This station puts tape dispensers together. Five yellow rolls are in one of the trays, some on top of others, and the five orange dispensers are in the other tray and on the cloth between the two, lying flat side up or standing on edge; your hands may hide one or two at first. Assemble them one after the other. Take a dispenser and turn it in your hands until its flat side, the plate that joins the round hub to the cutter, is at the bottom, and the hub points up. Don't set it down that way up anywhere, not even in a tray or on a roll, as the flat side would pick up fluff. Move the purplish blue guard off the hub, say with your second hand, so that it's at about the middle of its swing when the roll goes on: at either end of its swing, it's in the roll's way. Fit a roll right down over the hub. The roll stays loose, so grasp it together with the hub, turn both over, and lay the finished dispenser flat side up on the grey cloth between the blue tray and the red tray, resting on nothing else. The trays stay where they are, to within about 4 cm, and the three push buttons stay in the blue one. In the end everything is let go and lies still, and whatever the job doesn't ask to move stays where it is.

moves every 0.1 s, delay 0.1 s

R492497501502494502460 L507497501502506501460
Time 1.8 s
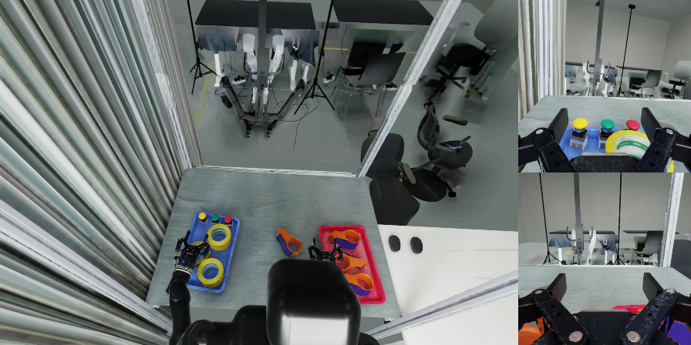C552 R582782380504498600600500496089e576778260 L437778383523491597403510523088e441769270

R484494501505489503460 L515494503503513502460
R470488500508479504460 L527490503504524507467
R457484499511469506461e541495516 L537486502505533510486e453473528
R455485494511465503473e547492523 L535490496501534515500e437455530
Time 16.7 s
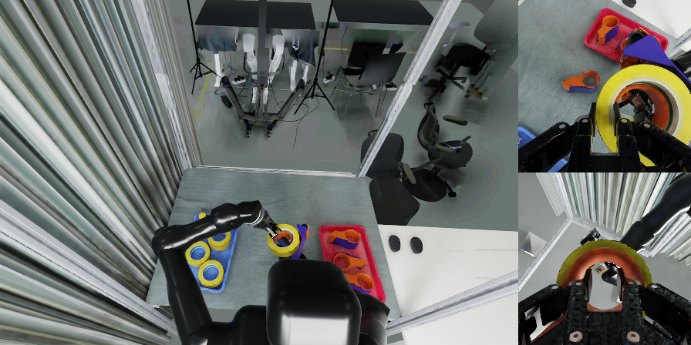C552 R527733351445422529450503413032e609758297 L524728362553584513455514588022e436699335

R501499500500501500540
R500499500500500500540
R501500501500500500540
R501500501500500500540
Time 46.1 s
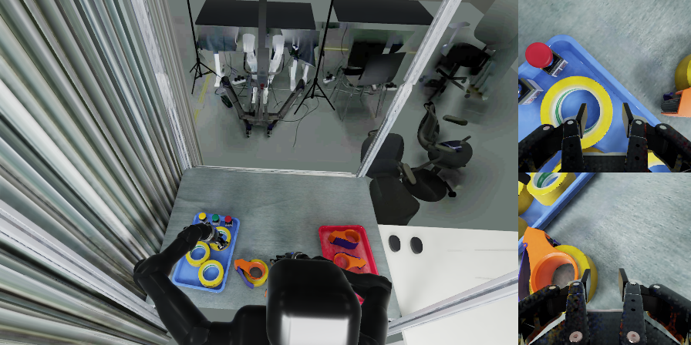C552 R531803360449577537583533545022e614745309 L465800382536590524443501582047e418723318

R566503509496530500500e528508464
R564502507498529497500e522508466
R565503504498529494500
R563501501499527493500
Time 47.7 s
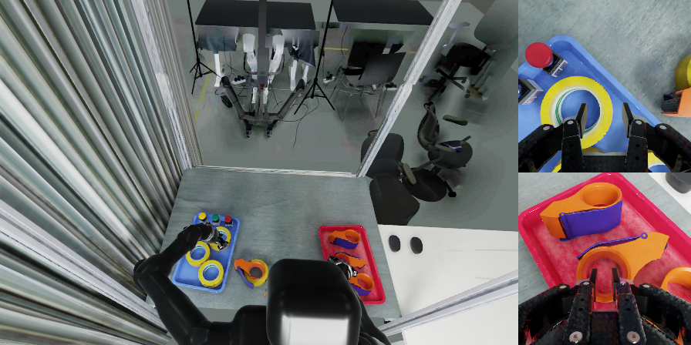C552 R606801356534579552584501445020e610768269 L465800382536590524443501582047e418724318

hold
R501509503 L500509499
R503517507 L500519498
R506524509 L499527497
R508525512e473513499 L499530498
R507519511e472512500 L500524498
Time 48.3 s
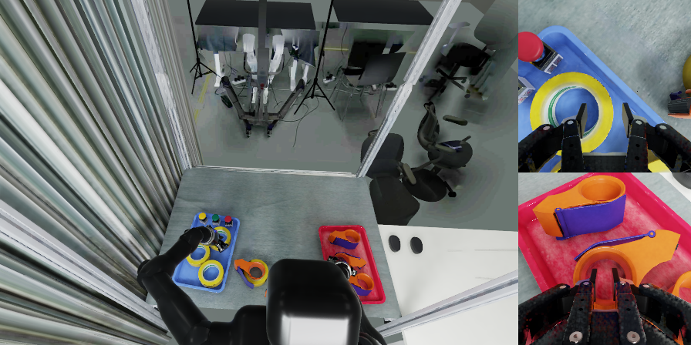C552 R608809361534578553584500446020e606770269 L464810382536590524442501582047e421727318

R505515506 L501518499
R504507504499500500540 L500509501500500501460
R501502502499500500540 L500504500500500501460
R500499502500500500540e488505499 L499500501501500501467
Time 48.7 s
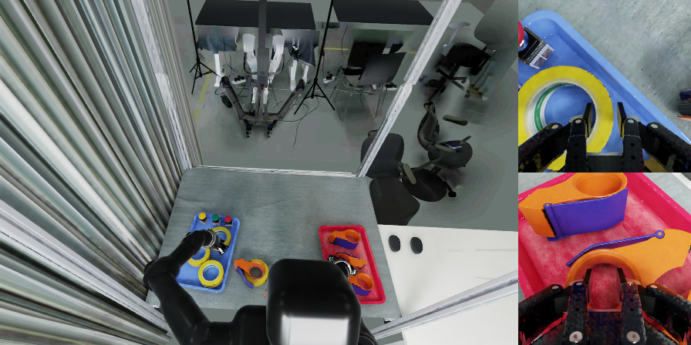C552 R610813362533579551584500445032e599773270 L465814381535591523443501582022e423730319

R500499501500500500540e486505497 L499499500501500500479
R499492499500501501540 L499491500500500500479
R500483499500500500540 L499483501500500500479
R501469501501500500540 L499467504
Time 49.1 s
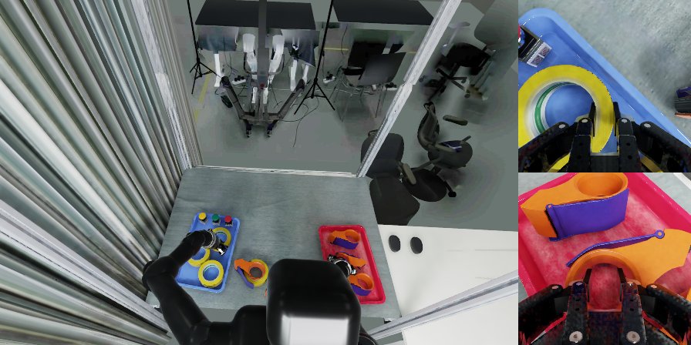C552 R609810362533580551584501445032e597773270 L465812380535591522443502582022e421728318

R501461502501500499540e502498506 L499457505
R501473504502500499540e497500505 L499470507
R499491503502500501540 L499488506
R500499501500500500540 L500496503
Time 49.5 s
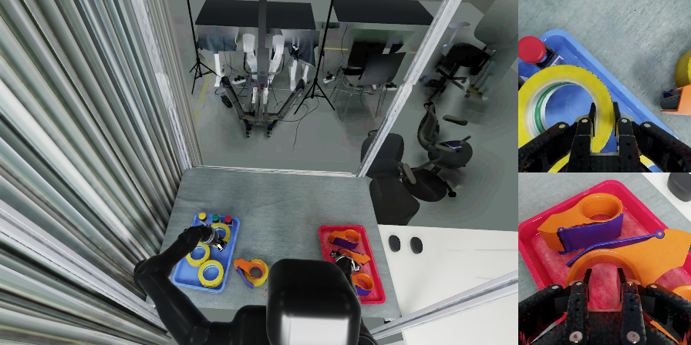C552 R609801362533579552584501445032e598773271 L465802381535591523443502582022e418724317

R500499500500500500540 L500497503
R500499500500500500540 L499497503
R500499501500500500540 L499497503
R500499501500500500540 L499497503
R500499501500500500540 L499497503
R500499501500500500540 L499497503
R500499501500500500540 L500497503
R500500500500500499540 L500497502
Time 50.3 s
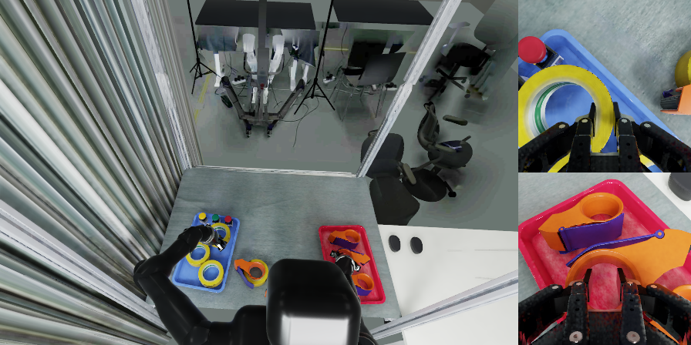C552 R609800362533579551584501445032e598773271 L465802381535591523443501582022e418723317

R500500500500500499540 L500498502
R500500500500500500540
R500500500500500500540
R500500500500500500540
R500500500500500500540
R500500500500500500540
R500500500500500500540
R500500500500500500540
R500490500500499501540 L503494498
R499481500500499501540 L505487496
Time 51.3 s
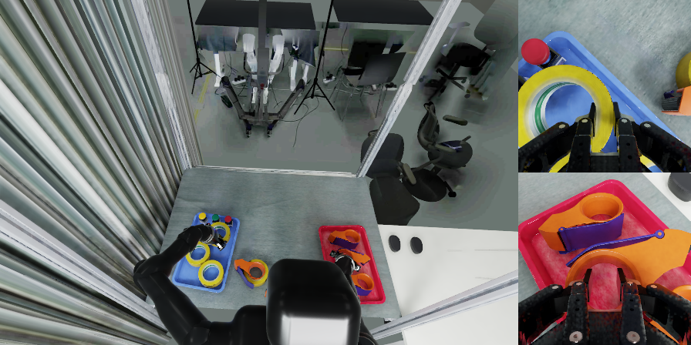C552 R609800362532580551584501446032e599772272 L465801381535591523443501582022e417722317

R491471502499495506540 L508478493500501499490
R482467502497490512540e508494514 L509474492500501498490
R474470503496485517540e511492515 L511467491500502498490
R467479502494482522540 L513462489500502498490
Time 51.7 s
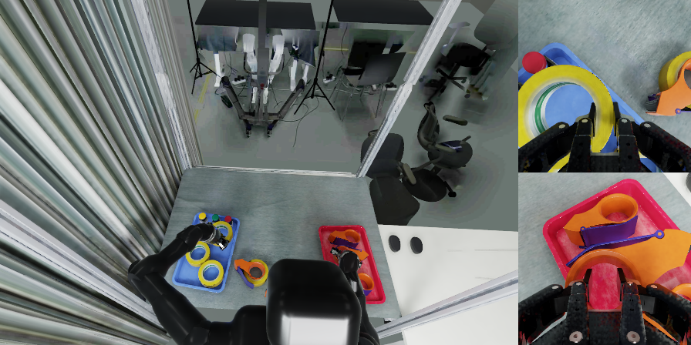C552 R598788362504587549590518461032e604769277 L470789377538590522444504583022e414717315

R466481500493481523540 L515458489500502497490
R466480499493482524540 L514458488
R466479497492483524540 L514458489500502498490
R467478496492483524540 L515458488500502497490e494491495
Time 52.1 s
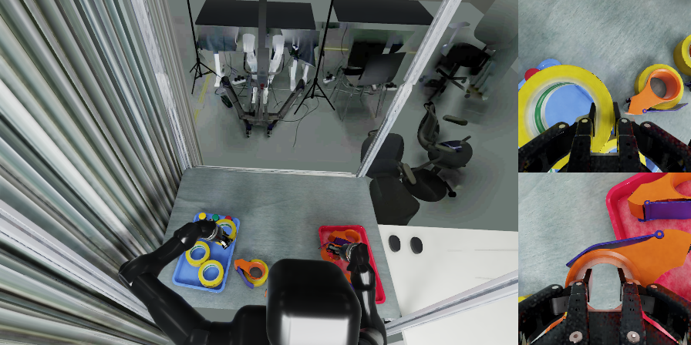C552 R584781361463585536587546481032e609765283 L476774372541589519447507584022e411712314

R466477494491483524540 L514458489500502498490e495492495
R466477493490484525540e511485517 L515459487500502498490
R468476492490485525540 L516459487500502498490
R469476492489486525540 L515458488500502497490
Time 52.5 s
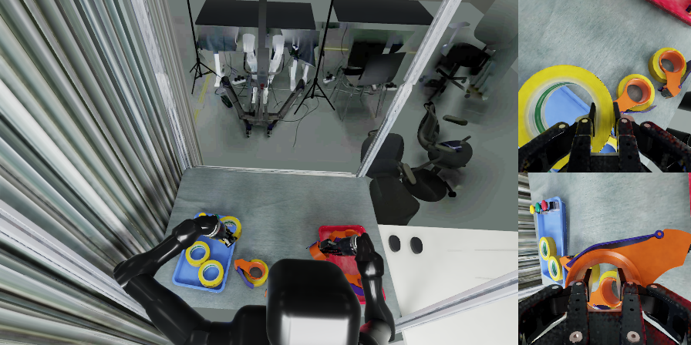C552 R568771358426566512566575492032e614759290 L482756366545588517449509585022e409708313

R468474491488487526540 L515458488501502497490
R468474491488488526540 L515458488501502498490
R470474491487489526540 L515458488500502498490
R472473491485490527540e491497513 L516457488500502498490
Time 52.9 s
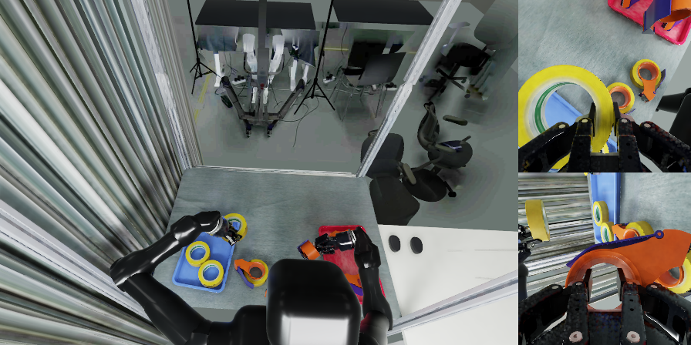C552 R553758353404525485527595484032e611758296 L488737360549586515451513586022e410701314

R474474493483491527540 L516458488501503498490
R475476495483493526540 L516460489501503498490e506491508
R475475496481494526540 L514465490501502498490e506492508
R477476497480495525540 L513471491
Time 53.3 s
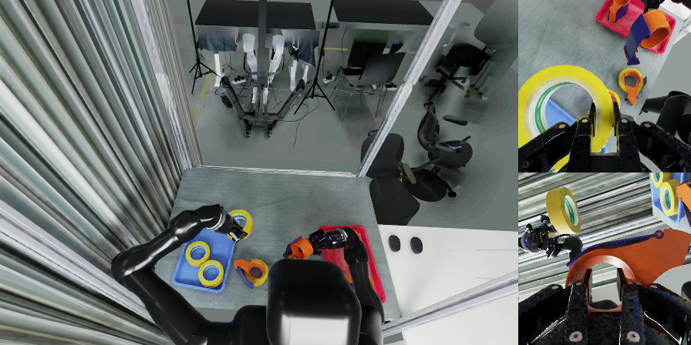C552 R544747352404486475495593464032e604760299 L494723356552585514454514588022e412697316

R479479499479497525540e478513496 L509478493500501499490
R481480502477499524540e479514491 L507482494
R482486504475500521540 L503491497
R483485505475502522540 L501497499
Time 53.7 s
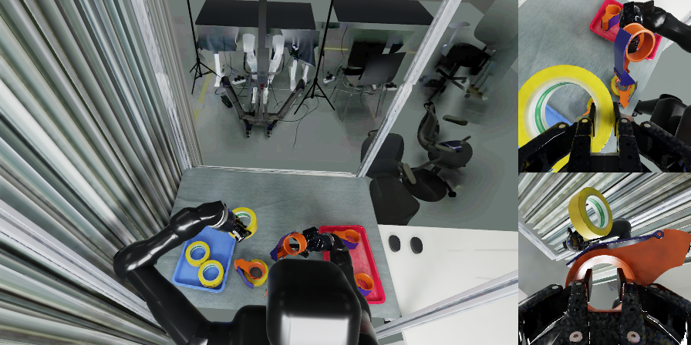C552 R536737354420442488462565434032e591767295 L496716353553584513455514588022e413694318

R485487507474503521540
R486490509474504520540e469517473
R487493510474505518540e471514470 Le499493497
R486498510474505515540 Le498492497
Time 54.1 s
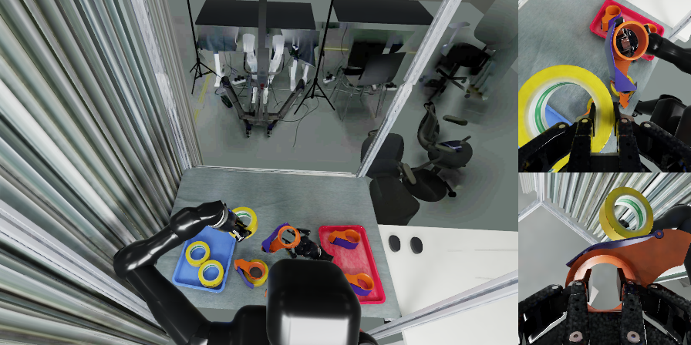C552 R531733359437424515446529421032e579773287 L497716353553584513455515588022e413694318

R491498507480504512540
R495499504487503508540
R499499502494502504540e502502493
R501500499499501502540e509501499
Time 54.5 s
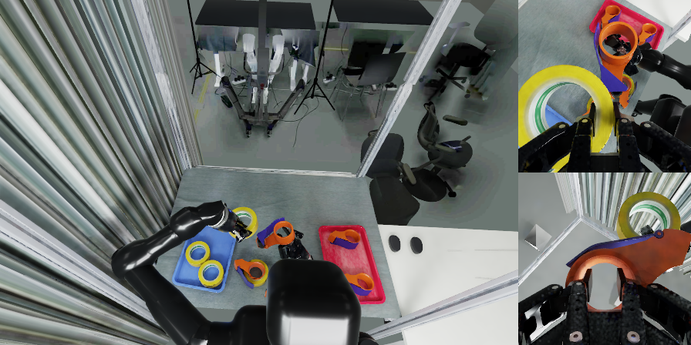C552 R528733362449421534440504420032e570775280 L496716353552584513455514588022e413692318

R499501499500500499540
R499500500500500500540
R500499499500500500540
R500499499500500500540
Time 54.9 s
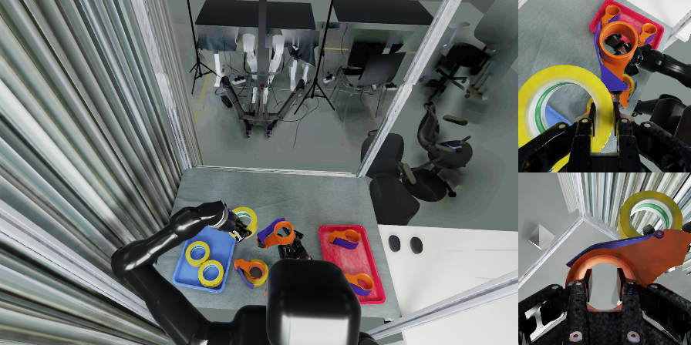C552 R528733362448421534440505420032e571776279 L496716353552584513455514588022e413692318

R500499500500500501540
R500500500500500501540
R500500500500500500540
R500500500500500500540
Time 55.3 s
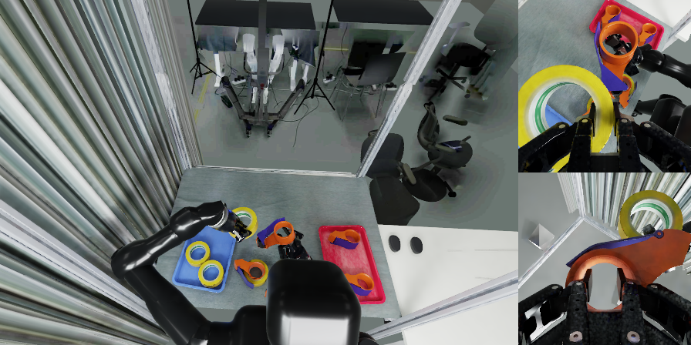C552 R528733362449421534440505420032e571776279 L496716353552584513455514588022e414692318

R500500500500500500540
R500499500500500500540 L513497499498501499490
R500499500500500500540 L525495498496501498490
R500499499500500501540 L545491497494502498490
R501499499500500501540 L558488495492502498490
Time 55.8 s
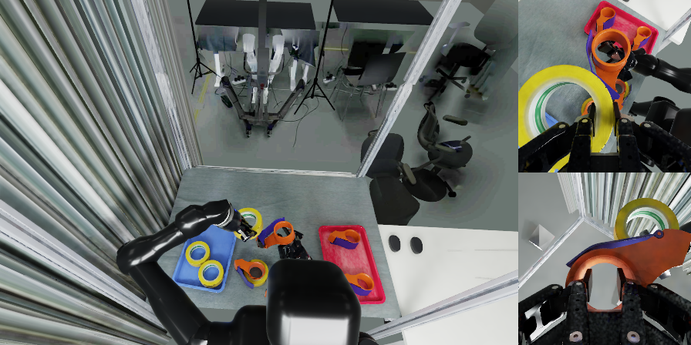C552 R528733362448421534440505420032e571776279 L506714352554584508455520587022e421690324

R501500499500500500540 L564486493492503498490
R500500500500500500540 L564486494492502498490
R500500500500500500540 L552494495494502498490
R500500500500500500540 L540502495495502498490
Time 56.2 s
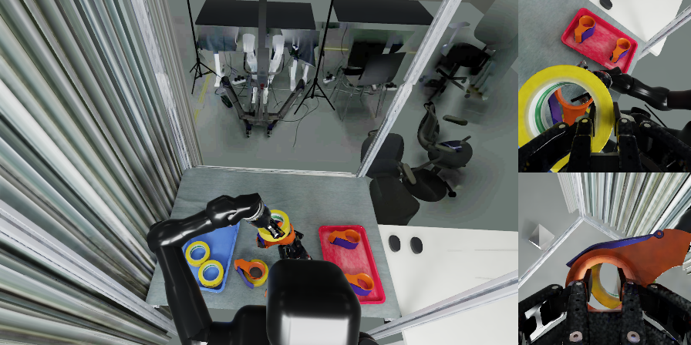C552 R528733362449421534440505420032e571776279 L530709349557582497459531586022e438688335

R500500500500500500540 L521508497497501499490
R500500500500500500540 L508511498
R500500500500500500540 L499510506
R500500500500500500540 L496508512
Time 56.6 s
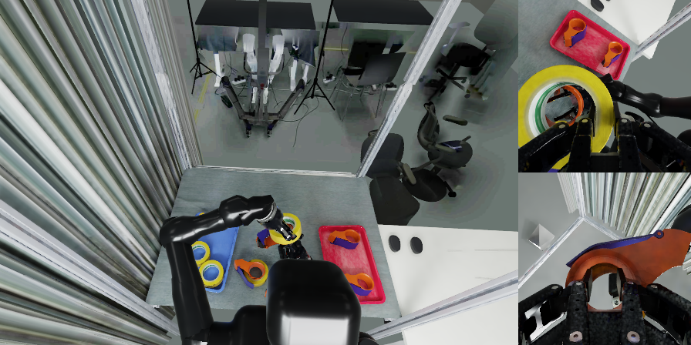C552 R528733362449421534440505420032e571776279 L535713349557582495460533585022e444689338

R500500500500500500540 L495507515
R500500500500500500540 L495507515
R500500500500500500540 L496508515
R500500500500500500540 L497508515
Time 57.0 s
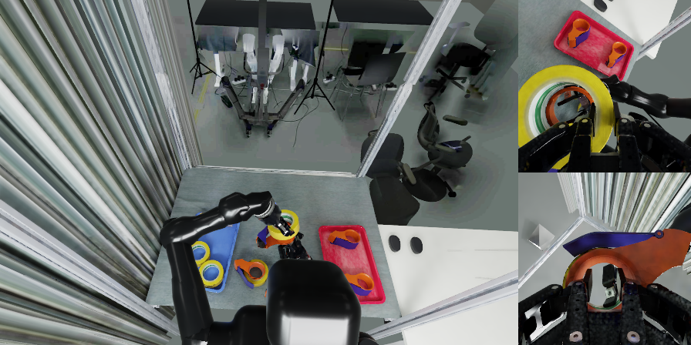C552 R528733362449421534440505420032e571776279 L534715354558582495460533585022e444690338

R500500500500500500540 L499507507
R500500500500500500540 L501506499
R500500500500500500540 L502505494
R500500500500500500540 L502504492
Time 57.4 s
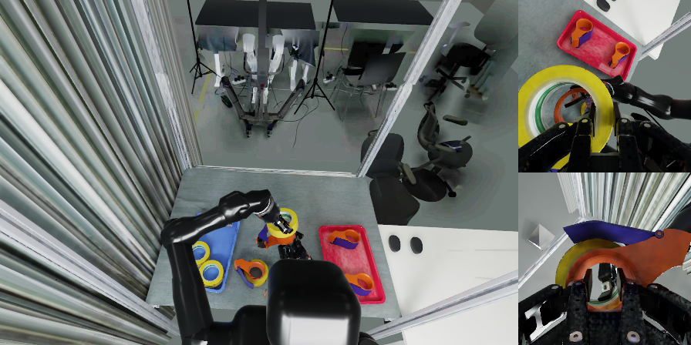C552 R528733362449421534440505420032e571776279 L534717355557582495460534585022e444691338

R500500500500500500540 L502502491
R500500500500500500540 L502501491
R500500500500500500540 L502503494501499501490
R500500500500500500540 L501505497503499501490
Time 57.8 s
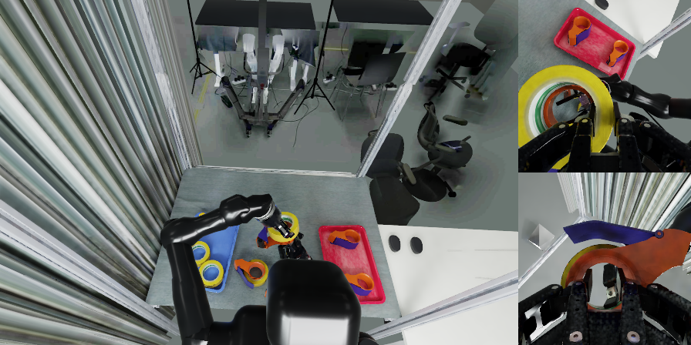C552 R528733361449421534440505420032e571776279 L535718352557582496459533585022e443692338

R500500500500500500540 L502508496506500501490
R500500500500500500540 L502509496508499502490
R500500500500500500540 L502510496509499502490
R500500500500500500540 L502510497509499502490
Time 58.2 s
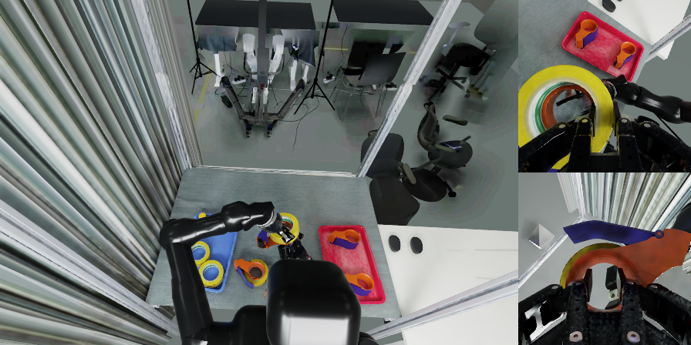C552 R528733361449421534440505420032e571776279 L536721351556583506457522587022e443691338

R500500500500500500540 L501508499507499502490
R500500500500500500540 L501506500505499502490
R500500500500500500540 L501503500
R500500500500500500540
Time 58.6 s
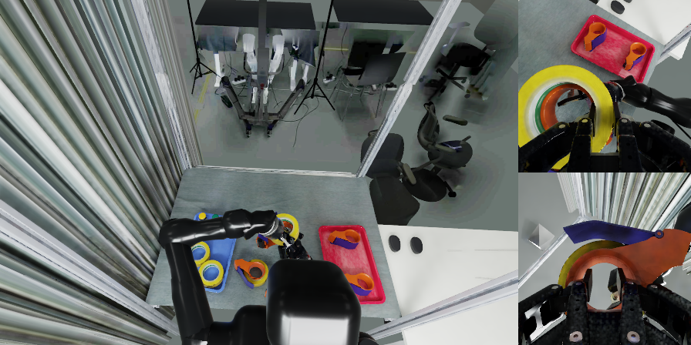C552 R528733361449421534440505420032e571776279 L536724351554583513455515588022e443691338

R500500500500500500540
R500500500500500500540
R500500500500500500540 L501501501501500500526
R500500500500500500540 L500502501500500500526
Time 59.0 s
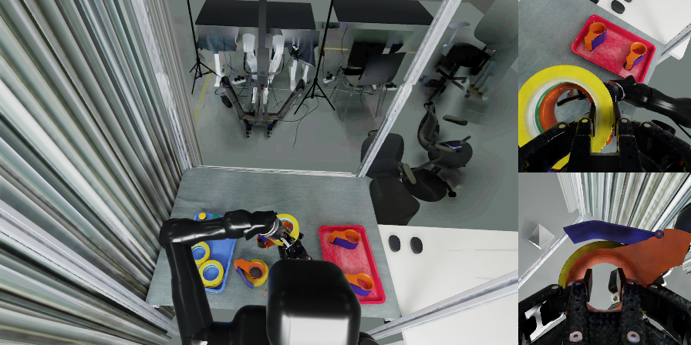C552 R528733361449421534440505420032e572776280 L536723351554583514455514588026e443691338

R500500500500500500540 L501511500500501500520
R501499499501500501540e518499505 L503520501500502501505
R501499499501500501540e522498506 L503524500499502502500
R498501499500499498540 L503523501499502501500
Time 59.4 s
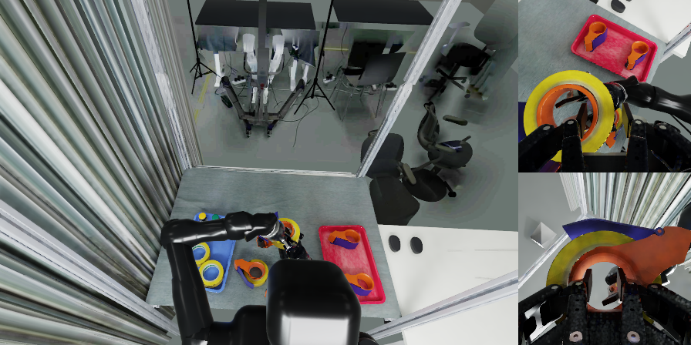C552 R528733361449421534439505421032e575775280 L537729351554583514457513589047e444693338

R499499500500500500540 L501514500499501501460
R500499500500500500540 L499505500499500501460
R500499500500500500540e514498505 L500500499499500500467
R499499499500499500540e516497506 L500500499499500500469
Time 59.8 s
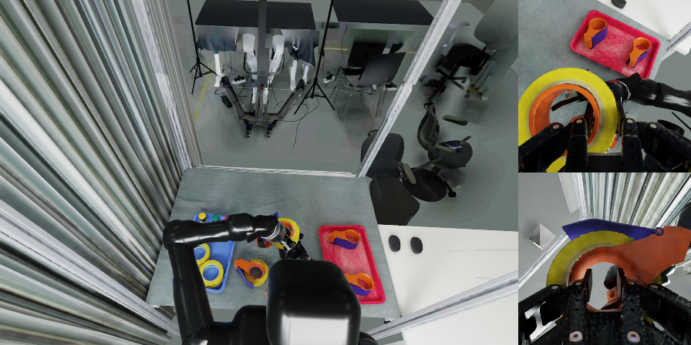C552 R529733362449421535439504421032e578775281 L537732352553584513457513589031e444695338

R498499499501499499540 L500500499499500500470
R499499499501499500540 L500499499499501500470
R499499499501499500496
R498500499
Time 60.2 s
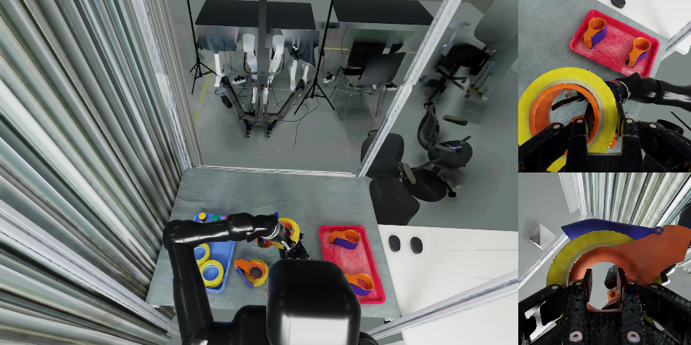C552 R529733362449421534439504421032e582774282 L537732352553584513458513590031e444695338

R498501499e510498504
R499502499e512497504
R500509499
R502516499
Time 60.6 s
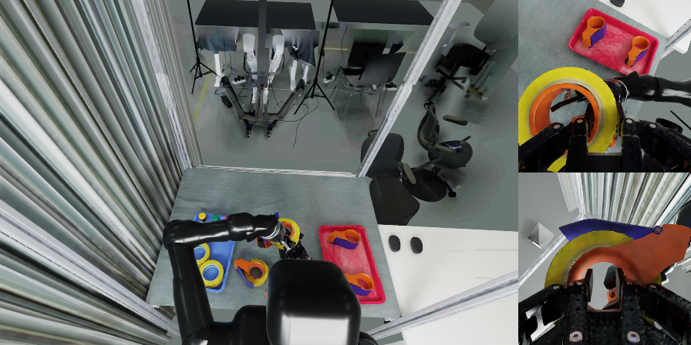C552 R529733361449420533440505420030e584774283 L537732351553584512458514590031e444695338

R502521500
R503523500
R510516509499500499527
R516509519499499499527
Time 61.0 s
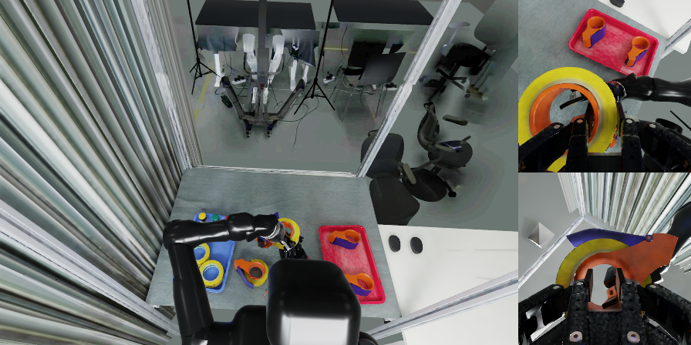C552 R531741362449421534440505420040e585773285 L537732352553584512458514590031e444695338

R519502522500500500517
R517500521
R507489512
R499479505e505497505
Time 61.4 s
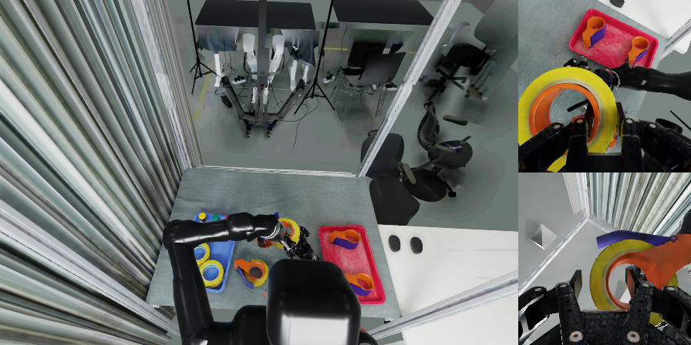C552 R537740369449421534440505420056e587771290 L537732352553584512458514590031e444695338

R497478501e504498503
R497482500
R498489500500499500460
R500496501500500500460
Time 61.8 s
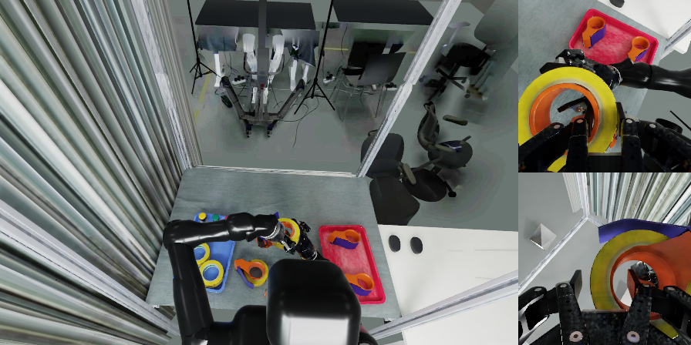C552 R536732369449421533441505420044e588770291 L537732352553584512458514590031e444695338

R501501501500500499460
R500502500500500499470
R500502500500500500470
R500502500500500500470
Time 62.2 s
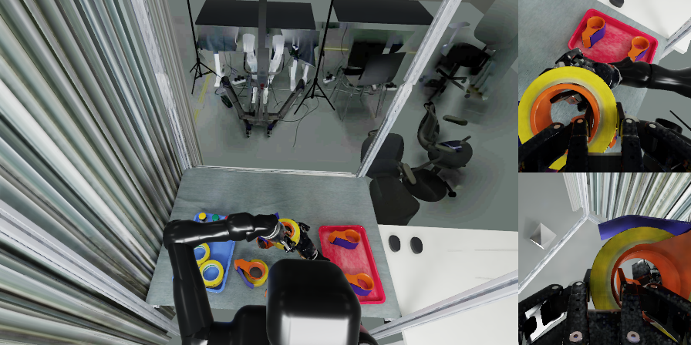C552 R536732370449421533441505420032e589770291 L537732351553584512458514590030e444695338

hold
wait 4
L500499500500499500518
L500499500500499500518
L499494500501500500514
